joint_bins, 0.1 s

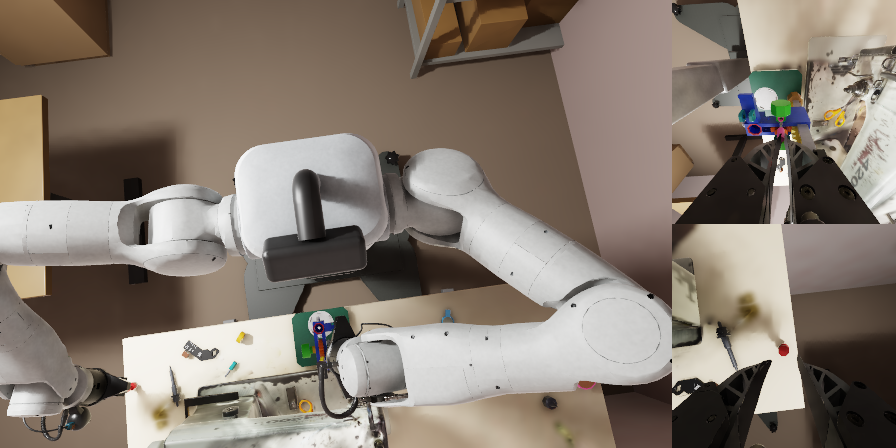R joints -79 20 35 -100 104 31 3, 282 -534 74, 26 -2 -97, -12 -99 -1, 38. L joints -37 -60 39 -132 83 -38 4, 249 -12 186, 2 -31 -95, 100 -4 3, 8. Camera 113 18 1047, -16 2 -99, 14 99 0

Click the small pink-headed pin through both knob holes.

128 128 128 128 128 128 128 118 128 129 129 128 129 130 128 0
